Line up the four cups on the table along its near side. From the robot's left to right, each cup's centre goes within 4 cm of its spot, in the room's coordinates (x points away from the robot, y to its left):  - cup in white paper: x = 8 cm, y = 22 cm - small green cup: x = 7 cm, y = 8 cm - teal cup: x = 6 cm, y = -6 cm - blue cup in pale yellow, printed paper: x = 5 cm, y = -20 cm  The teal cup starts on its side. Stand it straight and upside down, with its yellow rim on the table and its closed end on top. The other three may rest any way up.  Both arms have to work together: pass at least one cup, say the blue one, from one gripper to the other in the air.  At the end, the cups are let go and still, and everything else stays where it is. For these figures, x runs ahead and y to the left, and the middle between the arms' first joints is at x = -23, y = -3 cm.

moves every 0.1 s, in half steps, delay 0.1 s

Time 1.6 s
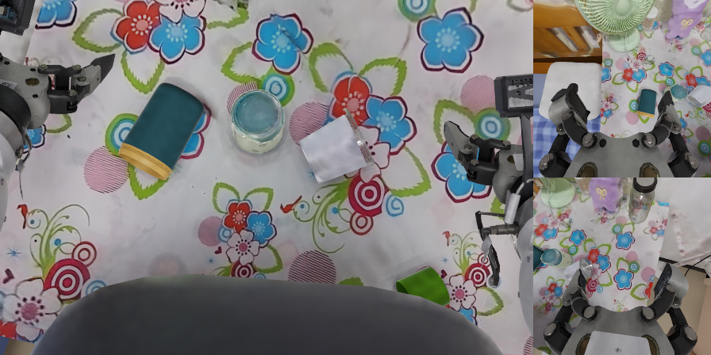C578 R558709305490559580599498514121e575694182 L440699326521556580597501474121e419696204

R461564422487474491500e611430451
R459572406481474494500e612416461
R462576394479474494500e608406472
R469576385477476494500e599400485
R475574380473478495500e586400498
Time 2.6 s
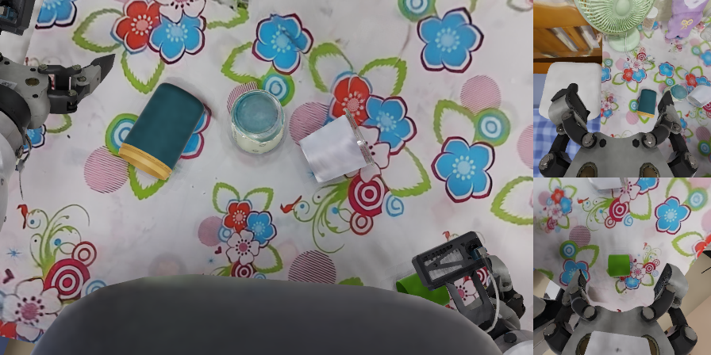C578 R546736262472580552590504543121e612660175 L440699326521556580597501474121e419696204

R499502494
hold
hold
hold
R494514501500500500471
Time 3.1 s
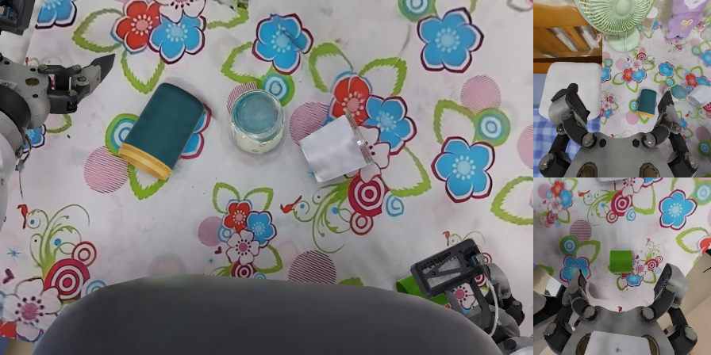C578 R546736261471581552590504544121e612659176 L440699326521556580597501474121e419696204

R490528503500500500471
R491536507500500500480
R491536511
R493536511
R493536511
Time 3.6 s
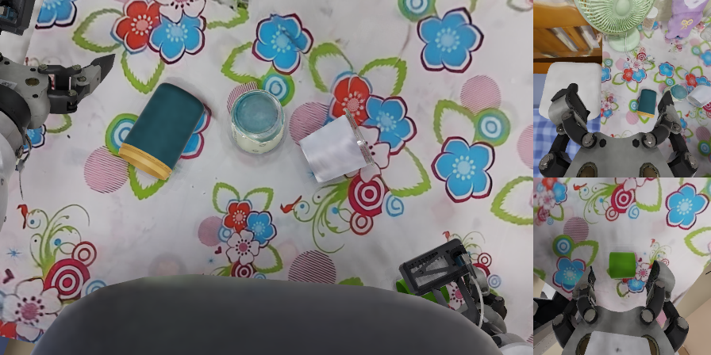C578 R544744263472581552590503544092e609665175 L440699326521556580597501474121e419696204

R493532511
R493528511
R495522509500502502479
R497516506500502500479
R496508502500500500460
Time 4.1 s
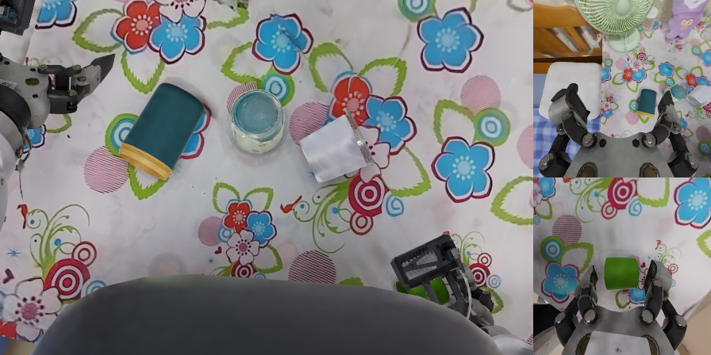C578 R543750265472581552590503543074e606671175 L440699326521556580597501474121e419696204

R498504502500500500460
R500502500500500500460
R500502500500500500460
R500502500500500500460
R500502500500500500460
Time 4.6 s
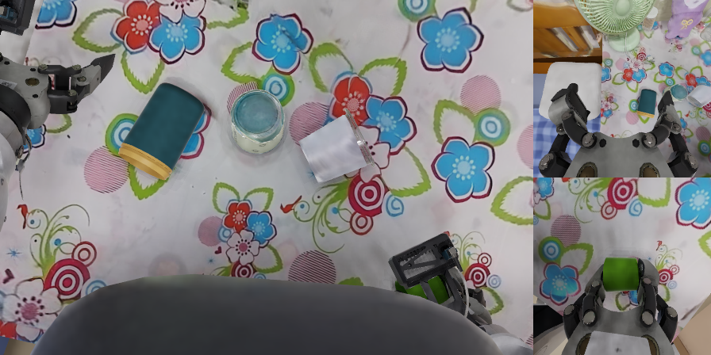C578 R542751265472581552590503543050e605671175 L440699326521556580597501474121e419696204

R500478500
R500454500
R492442503
R484448504
R486470504
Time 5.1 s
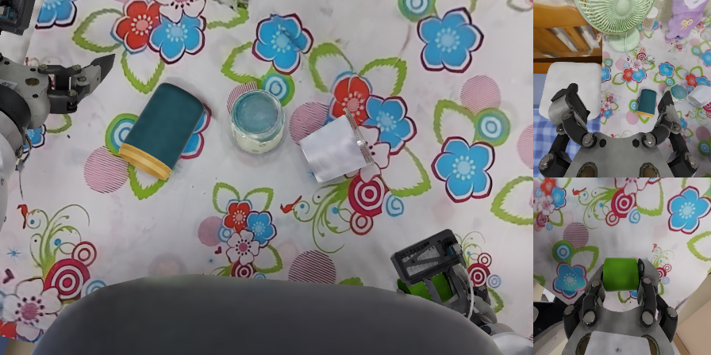C578 R541742265472581552590504543050e607669176 L440699326521556580597501474121e419696204

R494488505
hold
hold
R483498506
R465498508500498500490
R439498513500496502490
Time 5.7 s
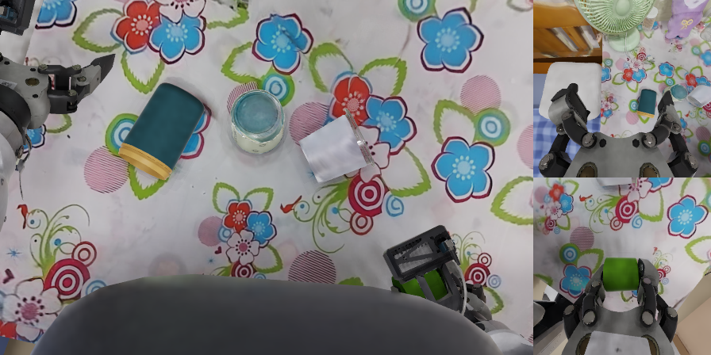C578 R537740266472581552590503544050e605672177 L440699326521556580597501474121e419696204

R430500518500496502490
R424498519500496504490
R424498519500496504490
R424498519500496502490
R424498519500496502490
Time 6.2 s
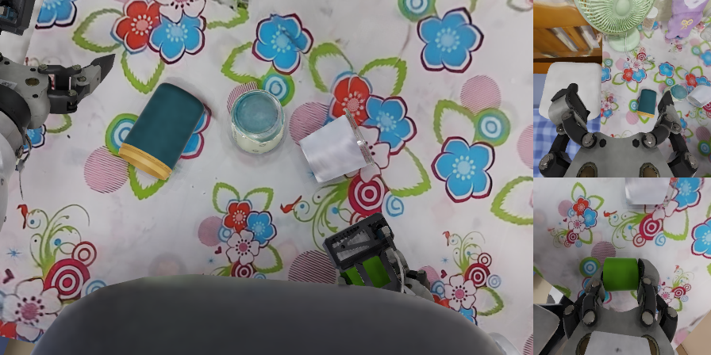C578 R521741269470581550588503547050e594684183 L440699326521556580597501474121e419696204

R424498519500494502490
R423500517
R423498517500496502490
R421498517500494504490
R424500519500494502490
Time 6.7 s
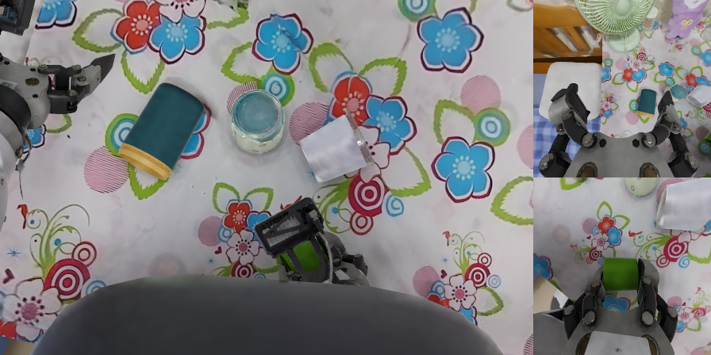C578 R503741273468581549586503551050e581694191 L440699326521556580597501474121e419696204

R423500517
R421500517500496502490
R421500515500494502490
R425502514500494502490
R425504514500494502490
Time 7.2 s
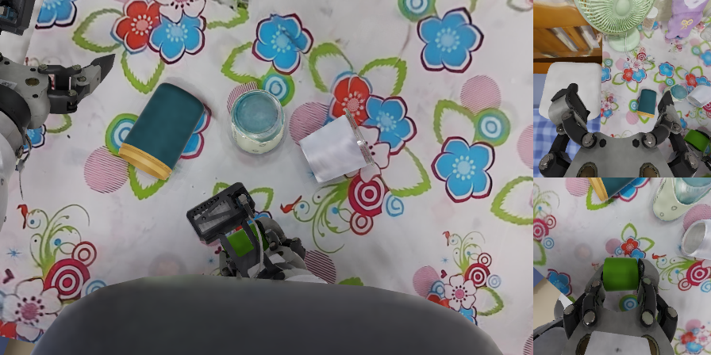C578 R485742277466581547584504555050e568699199 L440699326521556580597501474121e419696204

R429506516
R435506513500496500490
R451504510
R463510508500496502490
R471516507
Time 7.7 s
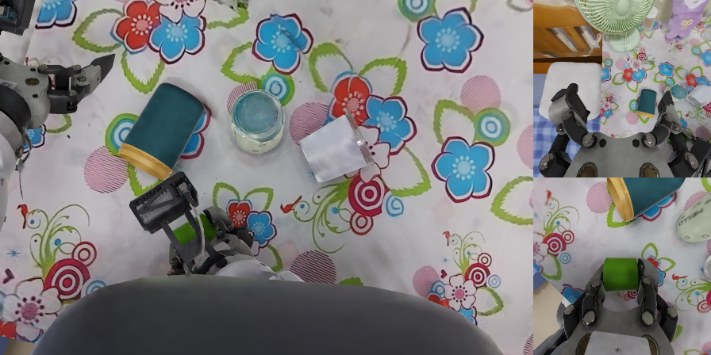C578 R472744280464581547582504557050e557700204 L440699326521556580597501474121e419696204

R476518503
R484508500
R492508501
R498512502
R498516500
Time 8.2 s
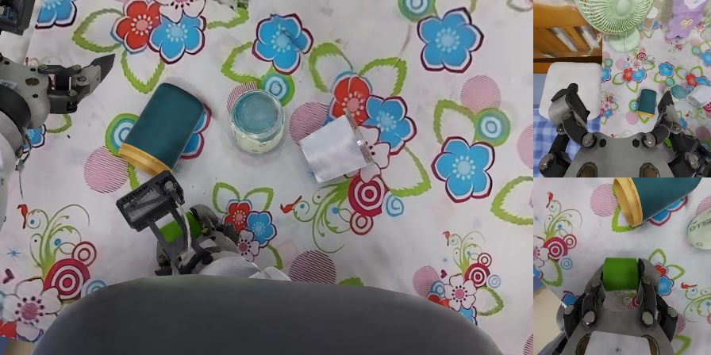C578 R469747281463581546582504558050e555701205 L440699326521556580597501474121e419696204

R498514498
R498512496
R498512496
R498510498500498500531
R498508498500498500531
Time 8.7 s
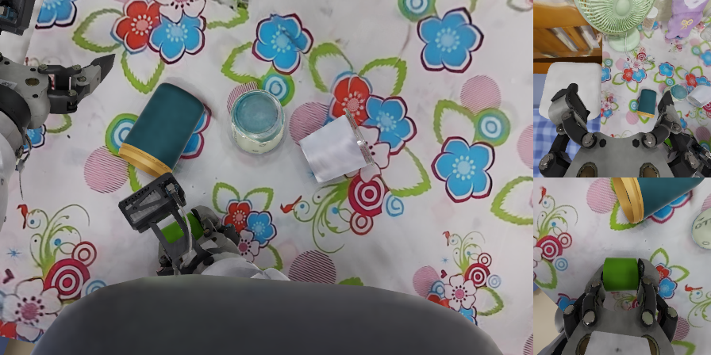C578 R469750281463581546582504558053e555701205 L440699326521556580597501474121e419696204

R498504498500498500527
R498502498500500500508
hold
hold
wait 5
R506476495504500502500 L516512498498506502484
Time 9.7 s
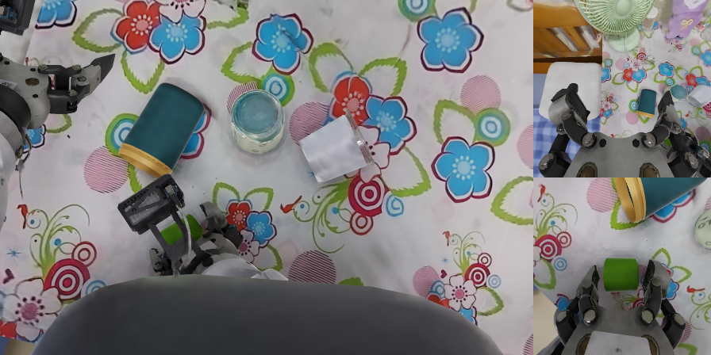C578 R469750281463581546581504558080e556701204 L440699326521556580597501474121e419696204

R513450492507500505500 L532522494496512502484
R517436508515500512500 L545534493492518505489
R523434526522502518500 L551538492491522507500
R518462518513502511500 L534524496494516505500
R519466522513502511500 L536524496494516505500
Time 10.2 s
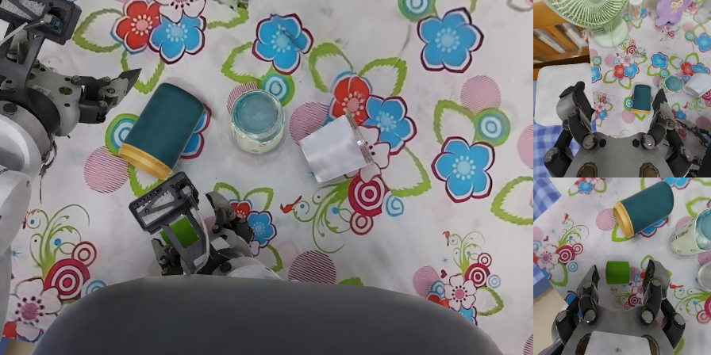C578 R472737283457570556582505558080e561700201 L450706325530561574592503460105e418696205

R518452534520500518500 L547534493493520507500
R517466526515500510500 L534524494494514503500
R519470524513502509500 L534524494494514503500
R516454534520502516500 L544534493493520507500
R529444539524502519500 L557542492489524507500
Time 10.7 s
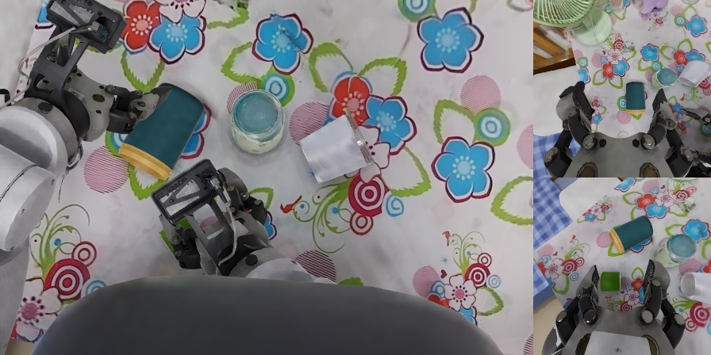C578 R475727291448554567581506558080e567699198 L460713323538566565584504446105e417696209

R536446534524502519500 L555540492489524507500
R544452519524502517500 L556538494491524507500
R549458507524502517500 L555540492491524507500
R549468492522502518500 L557540492491524507500
R550476482522502518500 L557540492491524507500
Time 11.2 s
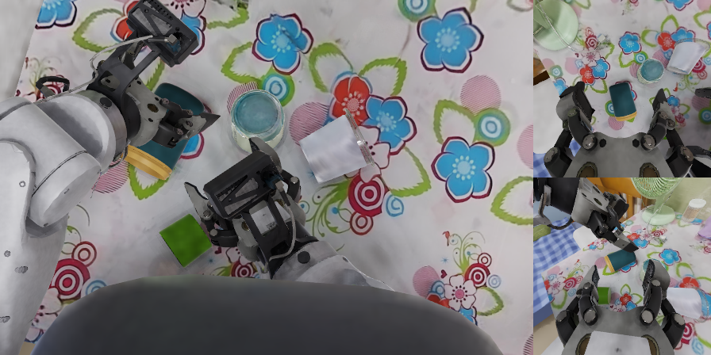C578 R485714296442527577581508558080e575696192 L474724320545574549571504429105e418695217

R547486473522502518500 L557540492491526507500
R549492468522502518500 L555540492491526507500
R546498465520502516500 L549534492491524507500
R545502467520502514500 L542526493491522507500
R528506477511500509500 L524514499494514505500
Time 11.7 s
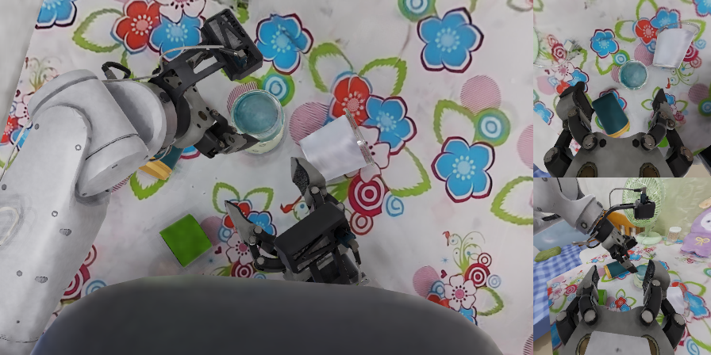C578 R495709288442499581581509558080e583692182 L487733318550581532553501415105e421694226

R524506481509500507500 L514508500496512502500e495492527
R524496483513500511500 L512508499496512502500e491490527
R524502483511500509500 L508508499496512504500
R521502486507500505500 L508508499496510504500
R513502492 L504504502498506502500
